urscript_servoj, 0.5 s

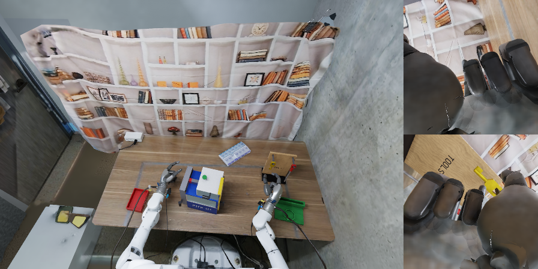R joints -67 -29 -12 -98 4 3 -53, 585 -361 197, 96 26 -9, -26 97 3, 35, tips -56 -135 238, -54 -180 238, -21 -135 138, -1 -137 134, 13 -143 127. L joints 48 30 22 -74 -38 -15 -1, 643 188 154, 38 -91 15, 80 24 -54, 96, tips -79 111 218, -85 225 217, -33 154 123, -15 157 118, 1 164 112. Camera -62 9 1343, 64 3 -77, 4 -100 -1
servoj([-1.1729, -0.5073, -0.2176, -1.7154, 0.0719, 0.0560, -0.9170]) # right
rq_move(160) # right
set_thumb([-0.056, -0.135, 0.238]) # right
set_index([-0.054, -0.180, 0.238]) # right
set_middle([-0.021, -0.135, 0.138]) # right
set_ring([-0.001, -0.137, 0.134]) # right
set_little([0.013, -0.143, 0.127]) # right
servoj([0.8452, 0.5226, 0.3850, -1.2921, -0.6576, -0.2583, -0.0159]) # left
rq_move(0) # left
set_thumb([-0.079, 0.111, 0.218]) # left
set_index([-0.085, 0.225, 0.217]) # left
set_middle([-0.033, 0.154, 0.123]) # left
set_ring([-0.015, 0.157, 0.118]) # left
set_little([0.001, 0.164, 0.112]) # left

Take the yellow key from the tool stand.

servoj([-1.1203, -0.4397, -0.1835, -1.6567, -0.0008, 0.0207, -0.9244]) # right
rq_move(172) # right
set_thumb([-0.055, -0.136, 0.238]) # right
set_index([-0.053, -0.178, 0.238]) # right
